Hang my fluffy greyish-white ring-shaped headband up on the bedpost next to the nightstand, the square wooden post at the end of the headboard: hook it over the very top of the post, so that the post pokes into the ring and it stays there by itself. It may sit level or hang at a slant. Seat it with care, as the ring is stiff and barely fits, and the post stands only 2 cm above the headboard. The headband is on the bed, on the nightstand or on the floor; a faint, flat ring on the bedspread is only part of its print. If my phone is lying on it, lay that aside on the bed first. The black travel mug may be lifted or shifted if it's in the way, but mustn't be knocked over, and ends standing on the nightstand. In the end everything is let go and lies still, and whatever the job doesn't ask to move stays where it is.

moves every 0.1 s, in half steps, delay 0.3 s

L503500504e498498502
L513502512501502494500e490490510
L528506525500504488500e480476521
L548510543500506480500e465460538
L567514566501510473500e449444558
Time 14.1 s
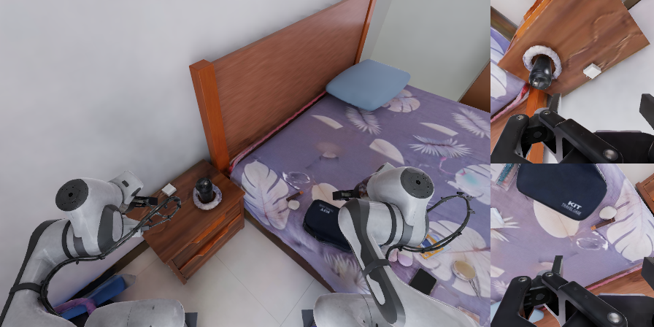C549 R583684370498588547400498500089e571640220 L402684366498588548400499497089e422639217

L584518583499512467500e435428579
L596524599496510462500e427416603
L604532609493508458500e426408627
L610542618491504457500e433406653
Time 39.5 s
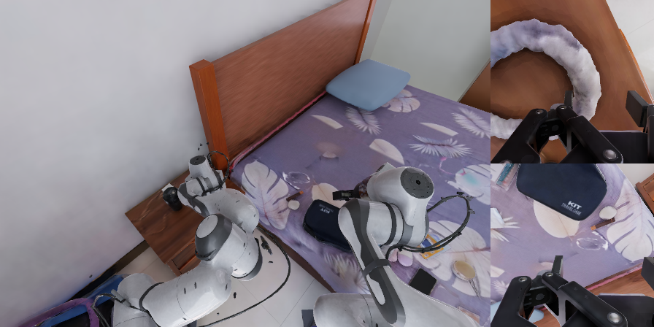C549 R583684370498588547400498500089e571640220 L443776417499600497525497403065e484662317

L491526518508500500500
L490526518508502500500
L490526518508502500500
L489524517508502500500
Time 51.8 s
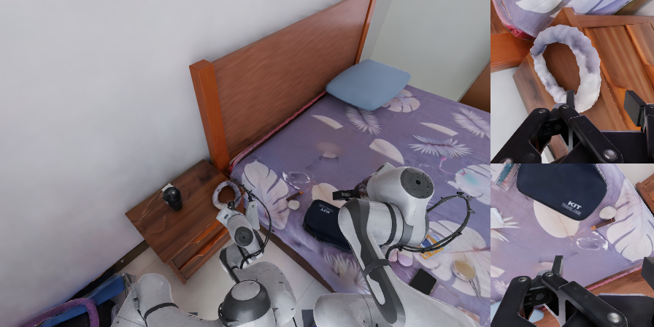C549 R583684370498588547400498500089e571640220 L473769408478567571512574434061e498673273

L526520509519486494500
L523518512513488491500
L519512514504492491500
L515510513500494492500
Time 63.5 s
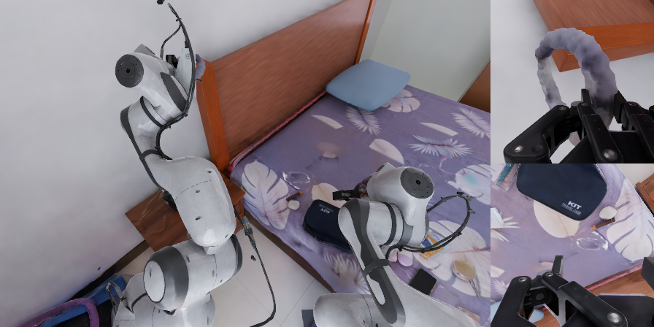C549 R583684370498588547400498500089e571640220 L437613452505553584494585447029e470632296

L524494499
L522494499
L522494499
L522494499
L522494499
L522494499
L520494500
L516496499
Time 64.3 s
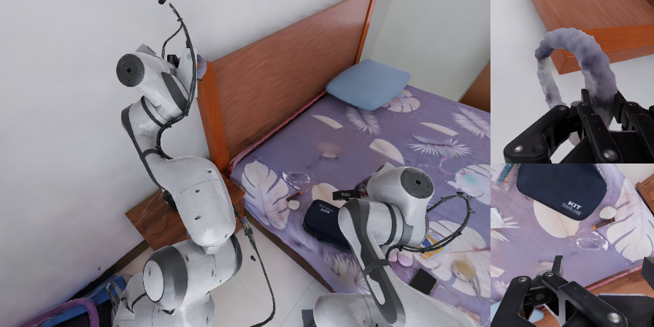C549 R583684370498588547400498500089e571640220 L438613452506553584494584447029e470632296

L510498498
L506500499
L504502499
L504502499
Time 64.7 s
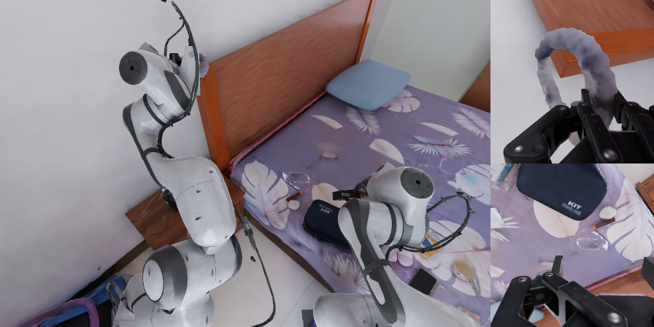C549 R583684370498588547400498500089e571640220 L440613452506554584495584446029e470631296

L504502499
L506500499
L505500497
L504500497
L504500497
L504502497
L504502497
L510502527
L514502556
L512500569
L505496585
L505492593
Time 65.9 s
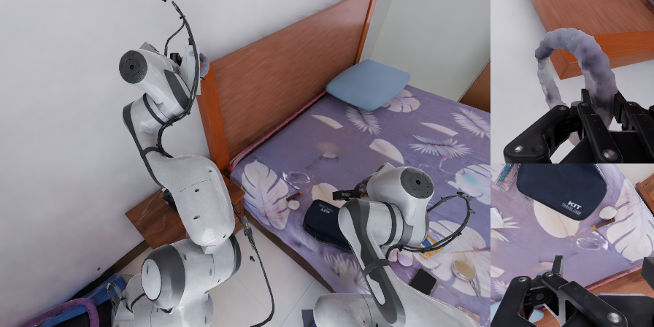C549 R583684370498588547400498500089e571640220 L442613453507554584496584446029e469631297

L505490585
L506490589
L509492594
L509496586500498500490
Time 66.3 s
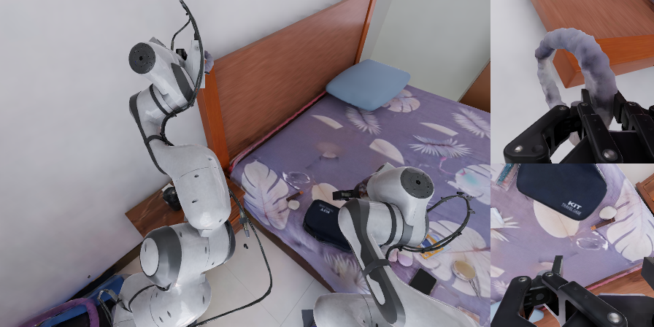C549 R583684370498588547400498500089e571640220 L444614464508555583496583445029e465632307

L507504584
L504514579
L503524573
L500532557495498503490
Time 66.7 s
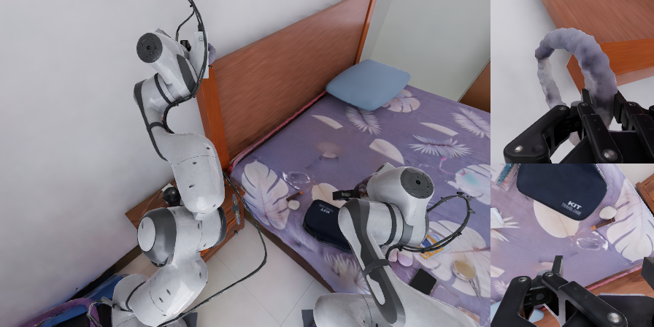C549 R583684370498588547400498500089e571640220 L446612476508554584496584446029e459634318

L498546547495498503490
L496556540495498503490
L495562536494498501490
L494558530
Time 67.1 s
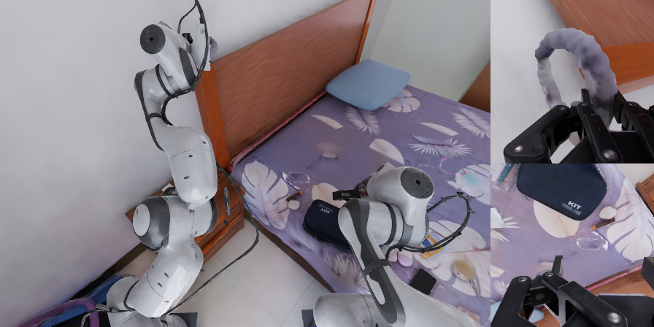C549 R583684370498588547400498500089e571640220 L446609483509553584496585447029e453637327

L493558528
L491558526
L489558527
L487562527
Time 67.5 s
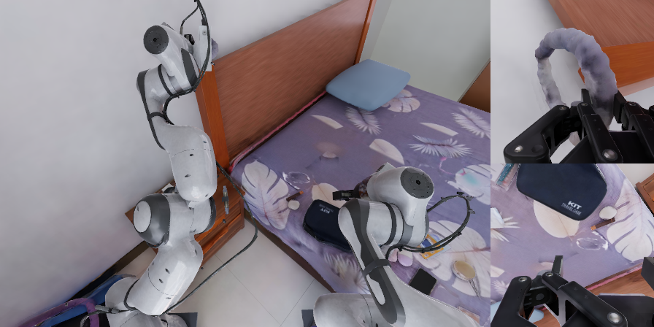C549 R583684370498588547400498500089e571640220 L447612486508554584495584446029e452638329

L485562528
L485558526
L484554524
L486548521
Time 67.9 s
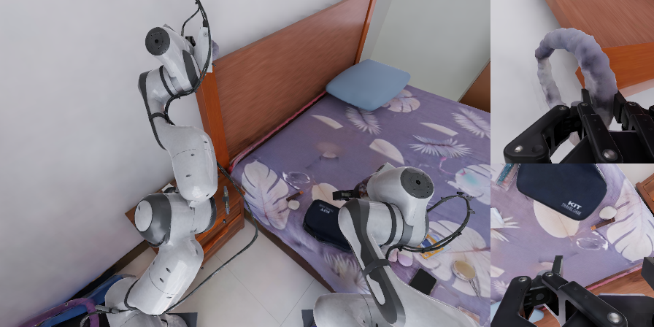C549 R583684370498588547400498500089e571640220 L447614486509555583495584446029e452639330

L486546519
L486544519
L486544519
L486544519
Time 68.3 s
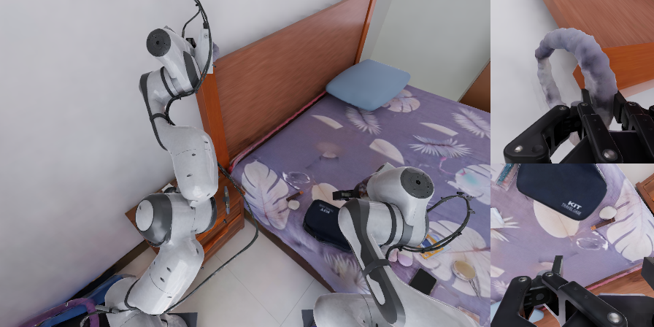C549 R583684370498588547400498500089e571640220 L447615487509555583495583445029e452640330

L486544519
L486544519
L486540519
L489528515
L493512507
L496500503
L498496500
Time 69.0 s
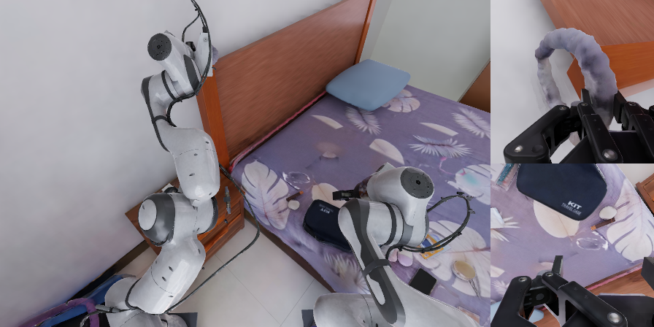C549 R583684370498588547400498500089e571640220 L446620489508556583497583444029e453641331

L498496498
L498496498
L498496498
L498496498
L498496498
L498496498
L498496498
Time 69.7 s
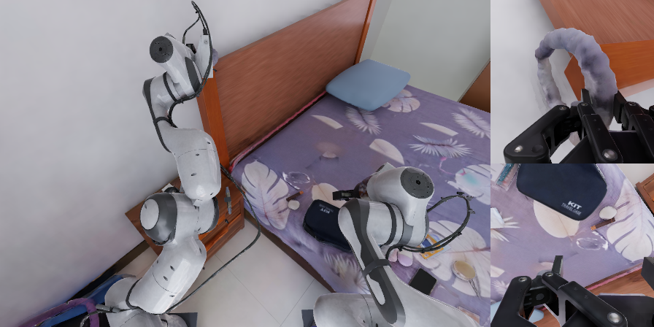C549 R583684370498588547400498500089e571640220 L446621489507556583497583444029e454642331

hold
hold
L498502498
L498506498
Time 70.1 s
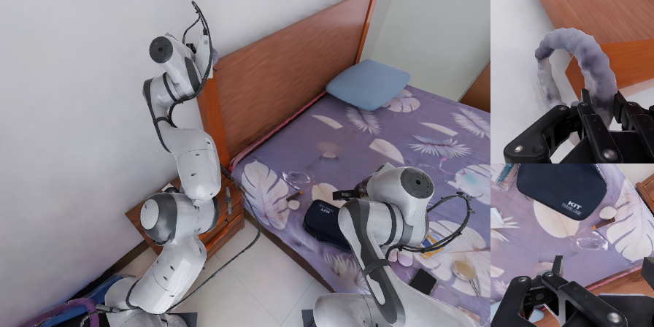C549 R583684370498588547400498500089e571640220 L446621490507555583496583445029e454642331

L498510498
L499514496
L503518495
L505520495
L507520494
L507520494
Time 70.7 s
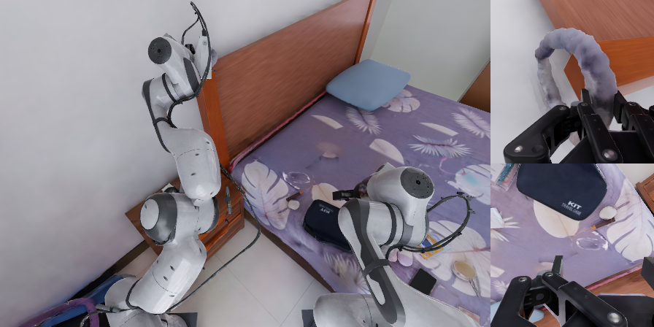C549 R583684370498588547400498500089e571640220 L444622490507555583496583445029e454642331

L507516494
L507510496
L505506497
L505504497
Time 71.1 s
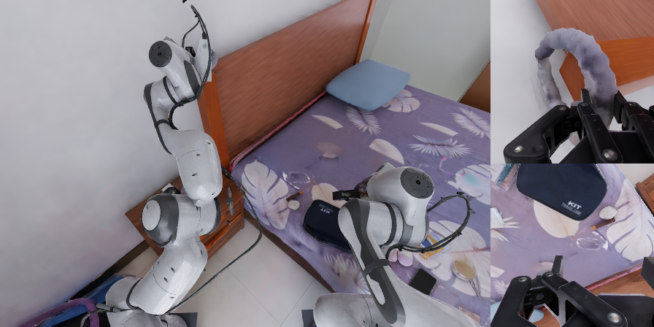C549 R583684370498588547400498500089e571640220 L445624490508555583496583445029e455642330

L505504497
L505504497
L505502497
L507502496
L505502497
L504502497
L504502497
L504502497
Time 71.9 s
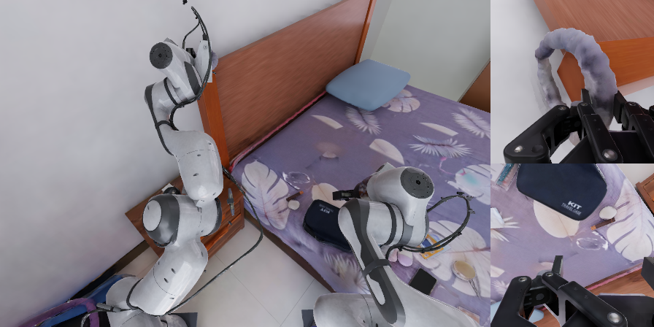C549 R583684370498588547400498500089e571640220 L445625489508555583496583445029e456642330

L504502497
L504502497
L504500497
L504500497
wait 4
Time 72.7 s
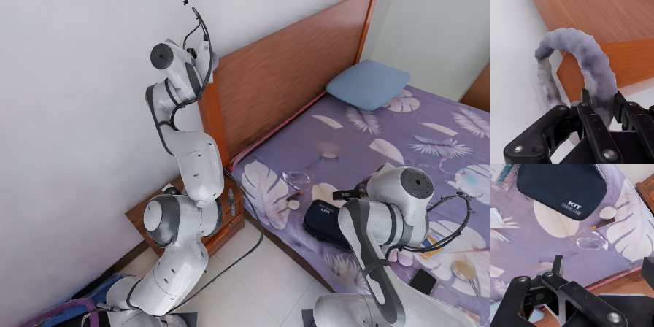C549 R583684370498588547400498500089e571640220 L446626489508555583496583445029e456642329

hold
hold
hold
L500506500
L500510500
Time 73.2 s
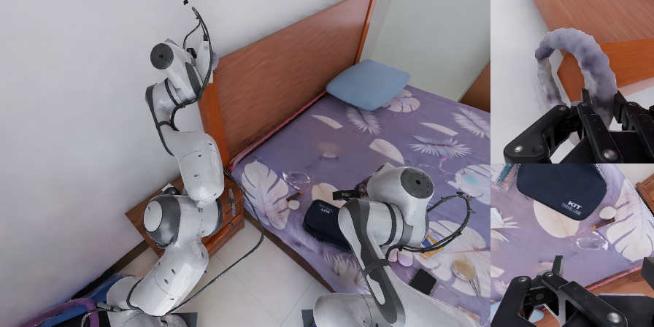C549 R583684370498588547400498500089e571640220 L445625489508555583496583445029e457641329

L500512500
L500512500
L500514500
L498514498
L498516498
L496516499
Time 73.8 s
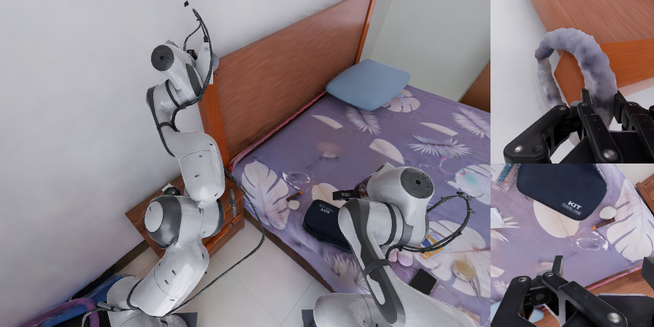C549 R583684370498588547400498500089e571640220 L446627489508556583496583445029e457641329

L496518499
L496520499
L498518498
L498516500
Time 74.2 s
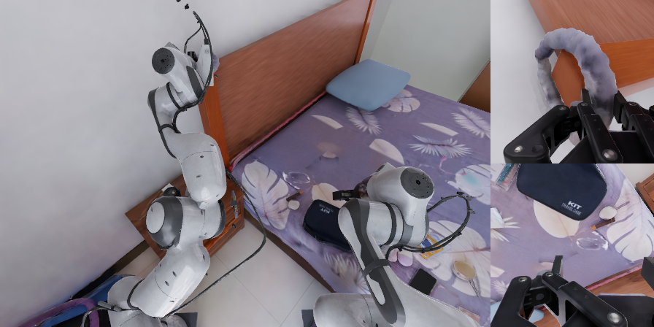C549 R583684370498588547400498500089e571640220 L446628489508555583496584445029e458641328

L498516500
L498516500
L498514500
L498514500
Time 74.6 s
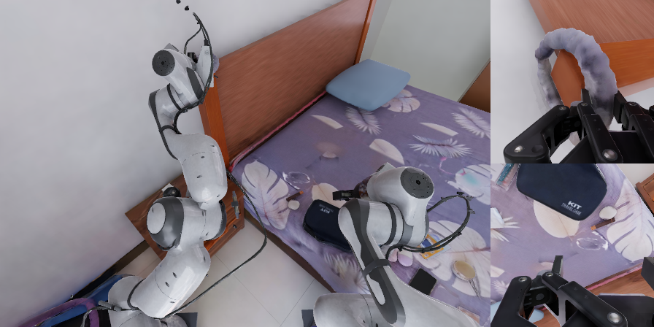C549 R583684370498588547400498500089e571640220 L446629489508554584496584446029e459641327

L498514500
L498514500
L498514500
L498514500
L498514500
L498512500
L498510498
L498510498
L500508498
L498508498
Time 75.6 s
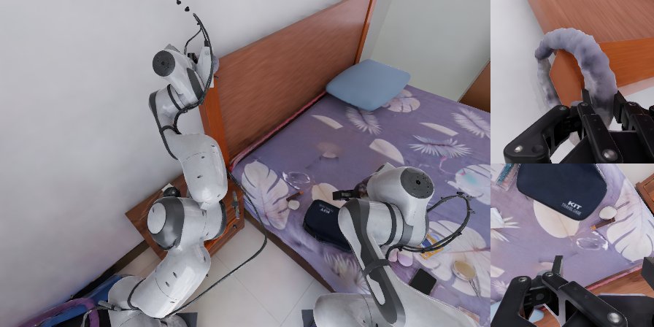C549 R583684370498588547400498500089e571640220 L445629489508555583496584446029e459642327

L500508498
L500508498
L500508498
L498508498
L500508498
L500508498
L500508498
L500510500
L500512500
L500514500
L502514500
L502514500
L502514500
L502514500
L502514500
L502514500
L502512500
L502512500
L502512500
L502512500
L502512500
L502510500
L502510500
L502510500
L502510500
L502508500
L502508500
L502508500
L502508500
L502506500
L502506500
L502506500
L502506500
L502506500
L502506500
L502504500
L502504500
L502504500
L504504499
L504504499498500500532
L504504499498500500532
L504504499498500500531
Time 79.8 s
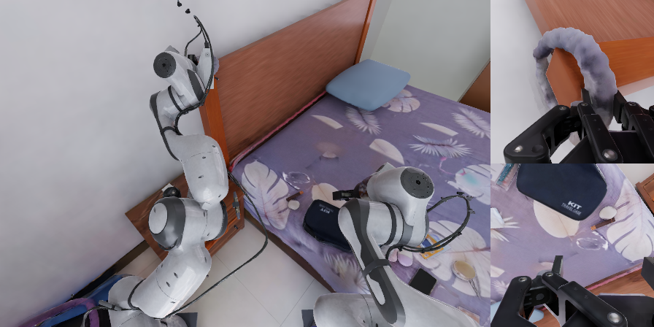C549 R583684370498588547400498500089e571640220 L445631489507555583496584445029e460642327

L504494499500500500522
L504482499502502500513
L504474497
L502472498
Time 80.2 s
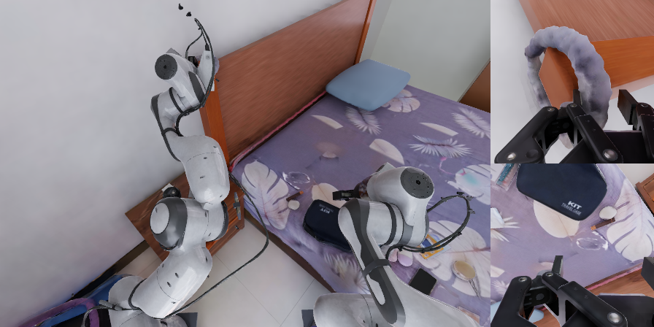C549 R583684370498588547400498500089e571640220 L445634489506556582496583444052e460643327

L502472498
L504470497
L504470497
L504470497
L504470497
L504470497
L500446461
L497424425
L496410391
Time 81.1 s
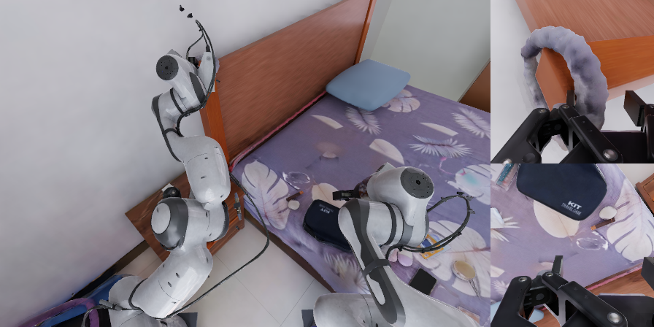C549 R583684370498588547400498500089e571640220 L445635489506557582495582444061e461643327

L493414369
L494448399497504496500
L495482438497504496500
L495508475
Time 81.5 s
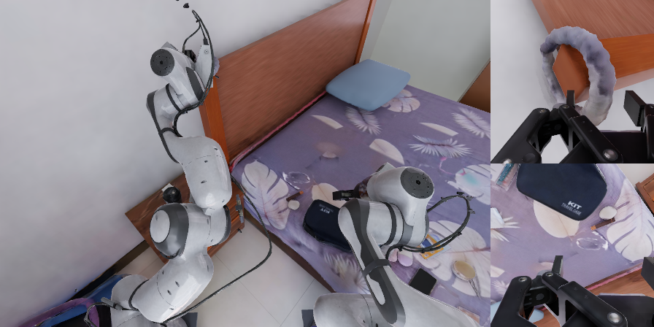C549 R583684370498588547400498500089e571640220 L445623480505554584495584446061e463639321

L496514493
L498506498
hold
L504496499
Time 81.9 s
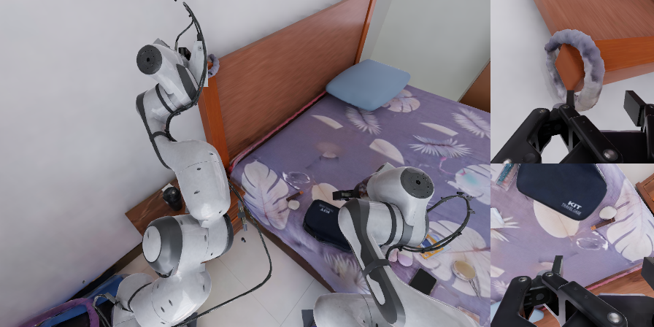C549 R583684370498588547400498500089e571640220 L444618470508554584497584446061e464634311

L504496499
L504496499
L504494499
L504494499
L504494499
L502494500
L500494500
L500494500
L500494502
